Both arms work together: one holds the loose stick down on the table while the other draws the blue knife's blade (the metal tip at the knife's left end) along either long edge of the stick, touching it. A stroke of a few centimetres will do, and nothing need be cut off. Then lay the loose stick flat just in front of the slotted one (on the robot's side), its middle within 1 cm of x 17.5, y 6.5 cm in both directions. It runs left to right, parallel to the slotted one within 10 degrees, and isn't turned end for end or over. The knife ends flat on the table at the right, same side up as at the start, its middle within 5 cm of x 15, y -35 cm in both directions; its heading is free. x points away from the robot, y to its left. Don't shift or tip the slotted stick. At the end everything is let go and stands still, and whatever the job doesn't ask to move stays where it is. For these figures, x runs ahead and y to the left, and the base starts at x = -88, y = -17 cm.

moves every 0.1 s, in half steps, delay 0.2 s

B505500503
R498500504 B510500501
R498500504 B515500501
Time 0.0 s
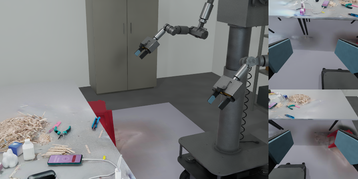C520 R508640805430566473463499593083e614603854 L603658624435570470459502591083e710606666 E500547

B518500500
B519500500
B519500500
B519500500
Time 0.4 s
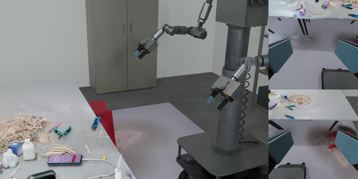C520 R505640804430566473463499593083e611603853 L600658622435570470459502591083e707606665 E500547

B519500500
B519500500
B519500500
B519501500
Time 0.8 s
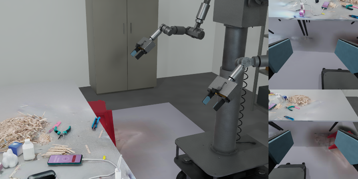C520 R500640802430566473463499593083e606603851 L595658620435570470459502591083e702606663 E500547

B519501500
B519500500
B520501500
B520501500
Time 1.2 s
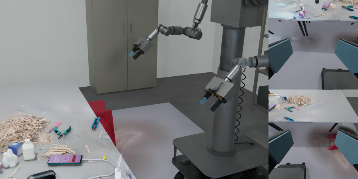C520 R496640800430566473463499593083e602603849 L591658618435570470459502591083e698606661 E500547

B520501500
B519501500
B519501500
B519501500
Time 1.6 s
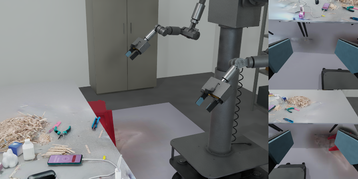C520 R491640798430566473463499593083e597603847 L586658616435570470459502591083e693606659 E500547

B519501500
B519501500
B519501500
B519501500
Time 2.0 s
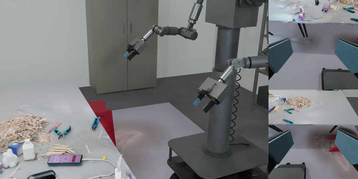C520 R486640796430566473463499593083e592603845 L581658614435570470459502591083e688606657 E500547

B519501500
B519501500
B519500500
B519500500
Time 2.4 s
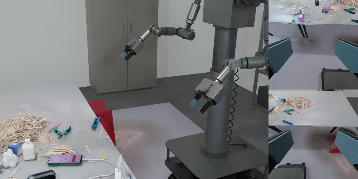C520 R482640794430566473463499593083e588603843 L577658612435570470459502591083e684606655 E500547

B519501500
B519501500
B519501500
B519501500
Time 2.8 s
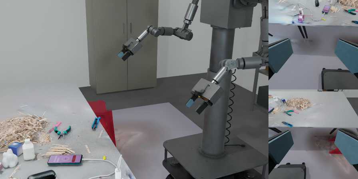C520 R477640792430566473463499593083e583603841 L571658610435570470459502591083e679606653 E500547

B519501500
B520501500
B520501500
B520501500
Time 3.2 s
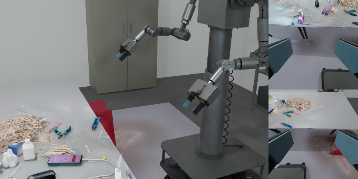C520 R472640790430566473463499593083e579603839 L567658609435570470459502591083e675606651 E500547

B519501500
B519501500
B519501500
B519501500
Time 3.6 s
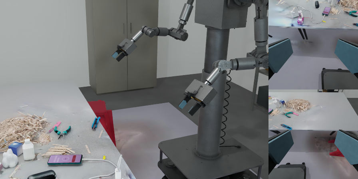C520 R467640788430566473463499593083e573603837 L562658606435570470459502591083e669606649 E500547

B519501500
B519501500
B519500500
B519500500
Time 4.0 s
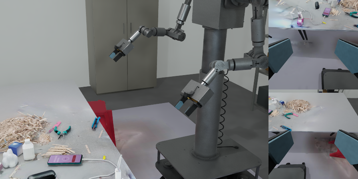C520 R463640786430566473463499593083e569603835 L558658605435570470459502591083e665606647 E500547

B519501500
B519501500
B519501500
B519501500
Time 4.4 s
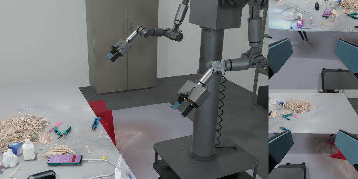C520 R459640785430566473463499593083e565603833 L553658603435570470459502591083e661606645 E500547

B519501500
B519501500
B519501500
B520501500
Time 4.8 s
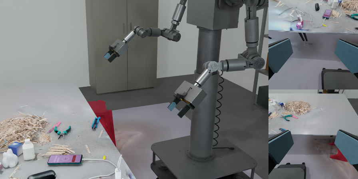C520 R454640783430566473463499593083e560603831 L549658601435570470459502591083e656606643 E500547

B520501500
B520501500
B519501500
B519501500
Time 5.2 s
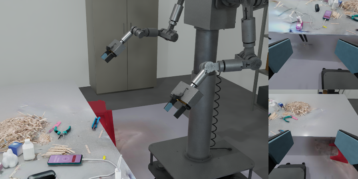C520 R449640781430566473463499593083e555603829 L544658599435570470459502591083e651606641 E500547

B519501500
B519500500
B519500500
B519501500
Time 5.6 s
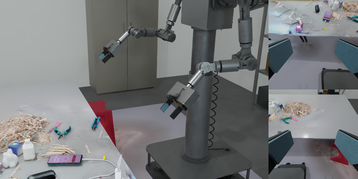C520 R445640779430566473463499593083e551603827 L539658597435570470459502591083e647606639 E500547

B519501500
B519501500
B519501500
B519501500
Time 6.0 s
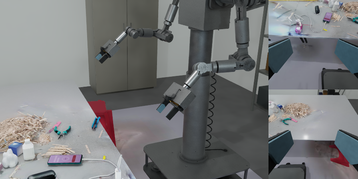C520 R440640777430566473463499593083e546603825 L535658595435570470459502591083e642606637 E500547

B519501500
B519501500
B519501500
B519501500
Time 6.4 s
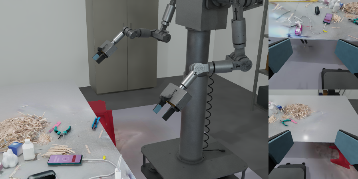C520 R435640775430566473463499593083e541603823 L530658593435570470459502591083e637606635 E500547

B519501500
B519501500
B520501500
B520501500
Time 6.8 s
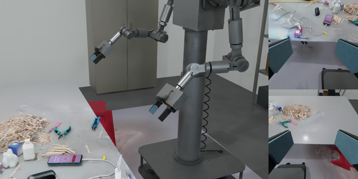C520 R431640773430566473463499593083e537603821 L526658591435570470459502591083e633606633 E500547

B520500500
B519500500
B519501500
B519501500
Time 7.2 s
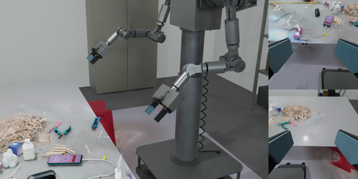C520 R426640771430566473463499593083e532603819 L521658589435570470459502591083e628606631 E500547

B519501500
B519501500
B519501500
B519501500
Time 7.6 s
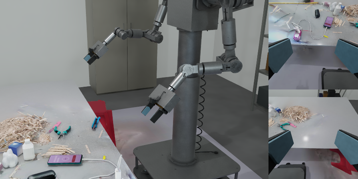C520 R421640769430566473463499593083e528603817 L516658587435570470459502591083e624606629 E500547

B519501500
B519501500
B519501500
B519501500
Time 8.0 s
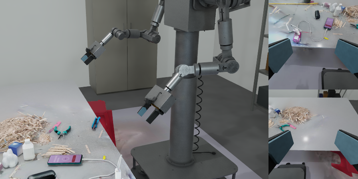C520 R417640767430566473463499593083e523603815 L512658585435570470459502591083e619606627 E500547

B519501500
B519501500
B519501500
B519501500
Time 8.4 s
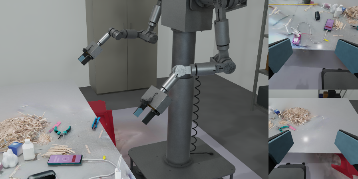C520 R412640765430566473463499593083e518603813 L507658583435570470459502591083e614606625 E500547

B520500500
B520500500
B520501500
B519501500
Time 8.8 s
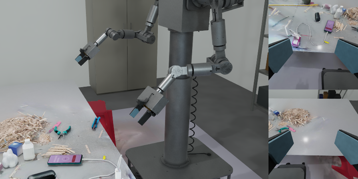C520 R408640763430566473463499593083e514603811 L502658581435570470459502591083e610606623 E500547

B519501500
B519501500
B519501500
B519501500
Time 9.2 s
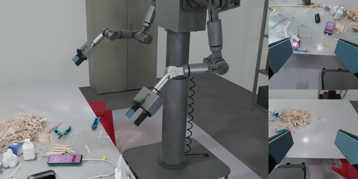C520 R403640761430566473463499593083e509603809 L498658579435570470459502591083e605606621 E500547

B519501500
B519501500
B519501500
B519501500
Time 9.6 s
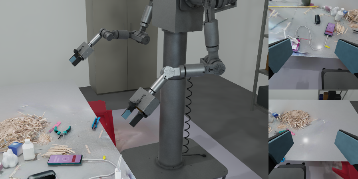C520 R398640758430566473463499593083e504603807 L493658577435570470459502591083e600606619 E500547

B519501500
B519501500
B519501500
B519501500
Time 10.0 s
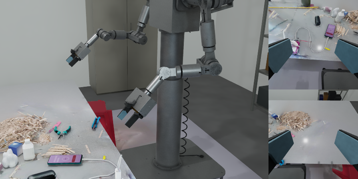C520 R394640757430566473463499593083e500603805 L488658575435570470459502591083e596606617 E500547

B519501500
B519500500
B519500500
B520501500
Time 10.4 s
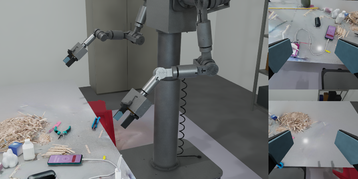C520 R389640755430566473463499593083e495603803 L484658573435570470459502591083e591606615 E500547

B520501500
B520501500
B519501500
B519501500
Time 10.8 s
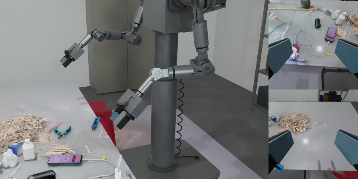C520 R384640753430566473463499593083e490603801 L479658571435570470459502591083e586606613 E500547

B519501500
B519501500
B519501500
B519501500
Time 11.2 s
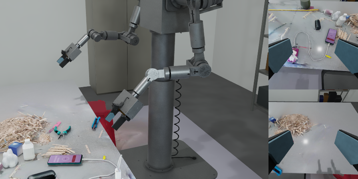C520 R380640751430566473463499593083e486603799 L475658569435570470459502591083e582606611 E500547

B519501500
B519501500
B519501500
B519501500
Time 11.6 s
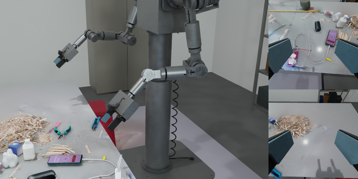C520 R375640749430566473463499593083e481603797 L470658567435570470459502591083e577606609 E500547

B519501500
B519501500
B519501500
B519501500
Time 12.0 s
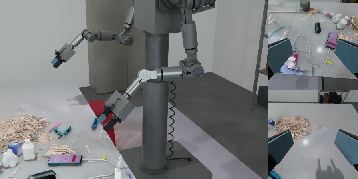C520 R370640747430566473463499593083e477603795 L465658565435570470459502591083e573606607 E500547

B519501500
B519500500
B520500500
B520501500
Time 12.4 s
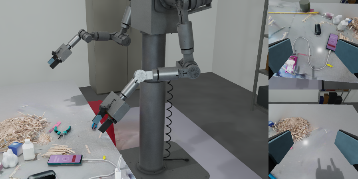C520 R366640745430566473463499593083e472603793 L461658563435570470459502591083e568606605 E500547

B520501500
B519501500
B519501500
B519501500
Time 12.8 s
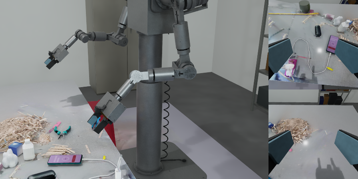C520 R361640743430566473463499593083e467603791 L456658561435570470459502591083e563606603 E500547

B519501500
B519501500
B519501500
B519501500
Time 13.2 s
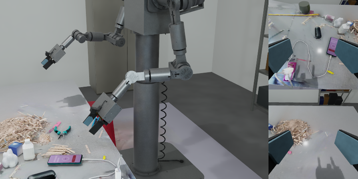C520 R356640741430566473463499593083e463603790 L451658559435570470459502591083e559606601 E500547

B519501500
B519501500
B519500500
B519501500
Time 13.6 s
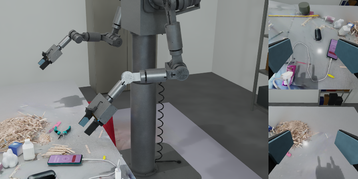C520 R352640739430566473463499593083e458603788 L447658557435570470459502591083e554606599 E500547

B519501500
B519501500
B519501500
B514500500
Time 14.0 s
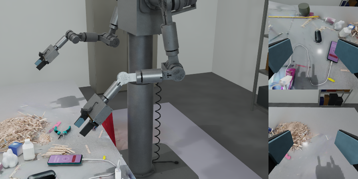C520 R347640737430566473463499593083e453603785 L442658555435570470459502591083e549606597 E500547

B510500500
B505500500
hold
hold
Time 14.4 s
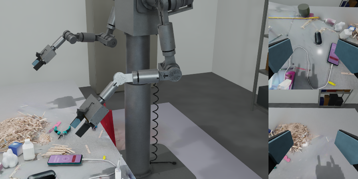C520 R344640735430566473463499593083e450603784 L439658554435570470459502591083e546606596 E500547

hold
R510506496497504497500 L501504509499506497500
R520514493494510493500 L503510519497512497500
R518514492494510493500 L503510519497510497500
R520512489496508494500e496498514 L503510519497510497500
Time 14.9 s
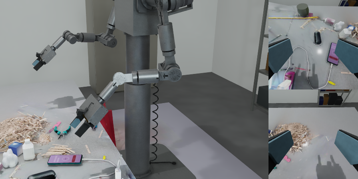C520 R345641735430567474466501594083e450603784 L438658555435570471462502592083e546606595 E500547

R521514491495510491500e498498514 L502510522497512497500
R521516496497510492500 L503512523498514495500
R522514490494510493500 L502510522497514497500
R522514490494508493500 L502510520497512497500
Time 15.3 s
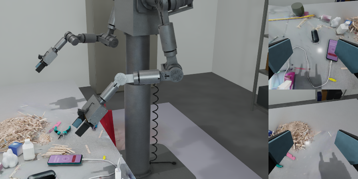C520 R349644734432570477474506596083e452604783 L439660559434572476470505595083e548606593 E500547

R521514491494510493500 L504510521500512496493
R524516490495510491500 L502510520497512497493
R524514490495510491500 L502512520497512497500
R521514491494512493500 L503512523498512495500
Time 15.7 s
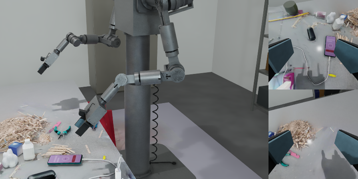C520 R354646731435573479481512598083e455604779 L439662564434573481480508598079e549605590 E500547

R522514490494510493500 L502510520497512497500
R524514490495510491494e506500496 L502510520497512497495
R521514491494510493494e504500500 L504510521498514495495
R522514490494508493500 L502510522497514497500
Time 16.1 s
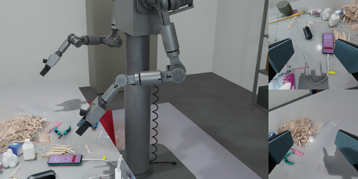C520 R359649729437576481491517598081e458605775 L440665569435574485489510599076e550605588 E500547

R523516492495510491500 L502510520497512497500
R522514490494510493500 L502510520498512495500
R522514490494510493500 L502510520497512497500
R523516492495510491500e500500504 L502510520497512497500
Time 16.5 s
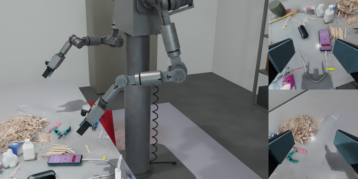C520 R363652728440578482499521598078e460605774 L441667574436576491500512599074e550605585 E500547

R522514490495510491500e496500509 L504512521497512497500
R520514493494510493500 L502510522497514497500
R521514491494510493500 L502510520498512495500
R521514491495510491500 L502510520497512497493
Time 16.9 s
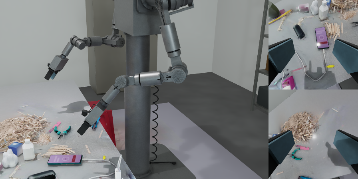C520 R368656726444581484509526596078e461605773 L441670579438578495510514598074e550604583 E500547

R522514490494510493500e498500504 L502510522497514497493
R524514490494510493500e498500510 L502510520497512497500
R522514494497510492500 L502510520497512497500
R520514493496510494500 L502510520498512495500
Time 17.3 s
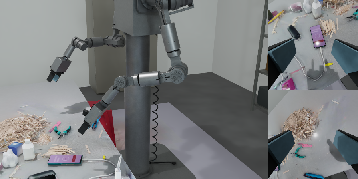C520 R373659723447583484518529594078e463605771 L442672583440580499520516597069e548604581 E500547

R522514490494510493494 L502510520497512497500
R524514490495510491494e497500507 L502510520497512497500
R522514490494510493500e493500512 L502510522498512495500
R519514495494510493500 L502510522497514497500
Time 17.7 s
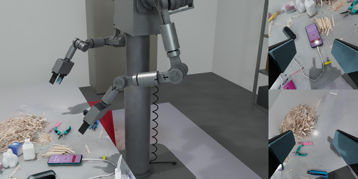C520 R379662721452586485529532590074e464605770 L443675589443582504531517594069e546603579 E500547

R520514493495510491500 L502510520499514497500
R521514491494510493500 L503510519497512497493
R522514490494510493500e497500507 L502510520497512497493
R523516492495510491500e491500511 L502510522497512497500
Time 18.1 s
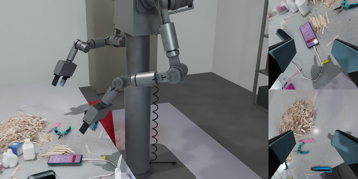C520 R382665721455588485536533587073e464605771 L443677593446584507539518590067e544603577 E500547

R520514493497510492500 L502510520497512497500
R521514491494510493500 L502510520498512495500
R522512490494510493500 L502510522497512497500
R523514492495510491500e494500508 L500508522497514497500
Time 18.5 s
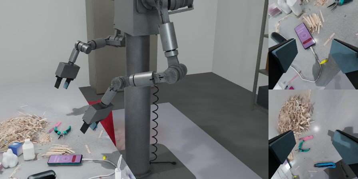C520 R387669719459590485546534582073e465605771 L444679598449585511548518586063e542602576 E500547

R522514490494510493500e492500514 L502510520498514495500
R519514495496510494500 L500510520497512497500
R520514493495510491500 L502510520497512497500
R521514491494510493494 L502508522499512497493
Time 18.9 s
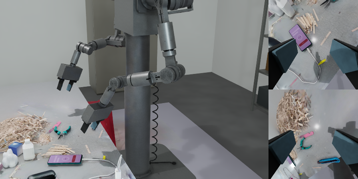C520 R392671716463591484554535577073e465605771 L445681602453587514557518580063e538602575 E500547

R521514491494510493494e499500508 L502510520497512497493
R523514492495510491500e493500512 L502510520497512497500
R520514493496510494500 L502510522497512497500
R521514491494510493500 L502510520497512497500
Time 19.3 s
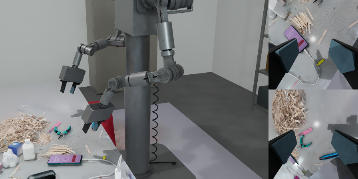C520 R397675714467593483562535570069e466605771 L446684606457589516565518574058e535602575 E500547

R523514492495508491500 L502508522497512497500
R523514492495510491500e494500508 L502510520497514497500e491506522
R522514490494512493500e493500512 L502510522500514496500e491508527
R519514495496510494500 L502510522500510496500
